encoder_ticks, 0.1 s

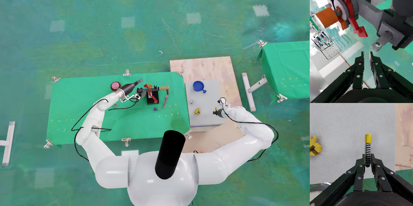R joints 89 -27 -104 69 -101 -38 111, 377 -495 70, 25 -9 -96, -9 -99 7, 13. L joints -66 54 45 -60 83 34 85, 621 118 221, 64 -54 -54, -6 67 -74, 12. Camera 55 30 1415, 30 -1 -95, -3 -100 0
3058,1744,864,2838,897,1615,3306,13,1299,2667,2564,1363,2991,2436,3011,12

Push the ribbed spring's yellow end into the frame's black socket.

3127,1780,879,2893,969,1533,3175,0,1299,2667,2564,1363,2991,2436,3011,12
